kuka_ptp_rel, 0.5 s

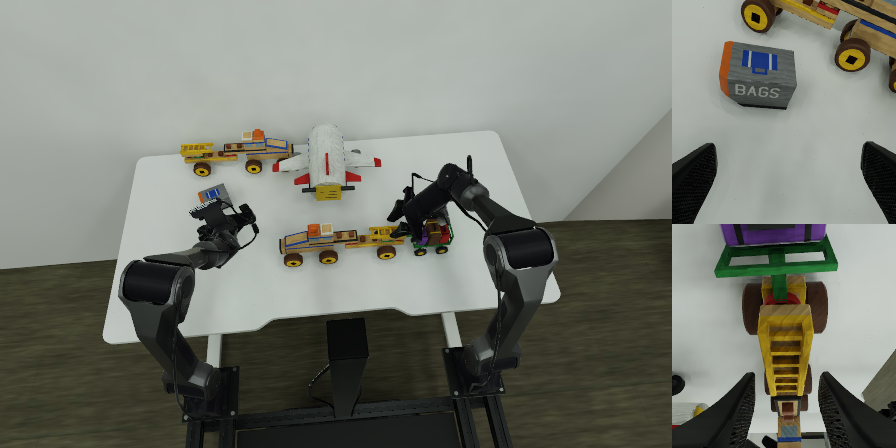R joints 6 107 -70 36 61 78, 344 -161 119, 0 51 -86, -100 2 1, 42. L joints -13 103 -43 -50 -24 16, 427 278 87, 77 12 -62, 33 -91 23, 98. Camera -145 19 1007, 50 -3 -87, -7 -100 -1

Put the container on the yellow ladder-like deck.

R: GRIP(43.2)
L: PTP_REL {A1 1.82, A2 9.06, A3 -6.19, A4 1.05, A5 -7.49, A6 4.24}
L: GRIP(98.5)
